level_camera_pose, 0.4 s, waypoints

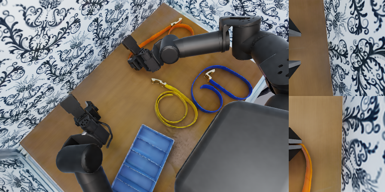R -70 806 434, -47 79 40, 64 -1 77, 3. L -259 707 158, -47 71 53, 75 0 67, 44. Camera 840, 0 96 29, 100 0 0
R483702359453579540564499577003 L435677290453571553575500567044

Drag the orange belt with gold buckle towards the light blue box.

R467701341459579546574499567000
